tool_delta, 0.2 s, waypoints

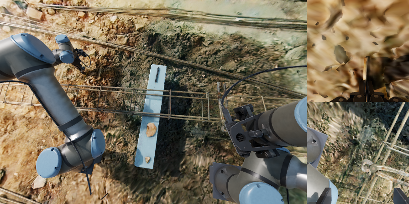R 269 455 35, 14 99 3, -26 1 97, 87. L -675 895 575, -10 98 -20, 85 -2 -52, 5. Camera 689, -7 95 31, 100 7 0

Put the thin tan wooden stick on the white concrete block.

R500500500500500500501 L496501484500500500495
